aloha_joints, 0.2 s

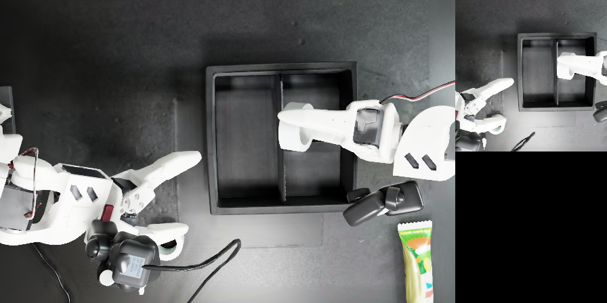R joints 2 6 29 4 -12, 19 -24 97, 4 84 -54, -29 -51 -81, 47. L joints 22 -29 54 14 93, -68 96 93, -24 -75 -62, -95 32 -1, 64. Camera 36 62 522, -10 -3 -99, 1 -100 3
[0.376, -0.502, 0.939, 0.253, 1.621, 0.57, 0.041, 0.103, 0.500, 0.072, -0.218, 0.43]

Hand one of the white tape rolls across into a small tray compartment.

[0.461, -0.477, 0.855, 0.445, 1.623, 0.58, 0.046, 0.116, 0.386, 0.326, -0.270, 0.26]
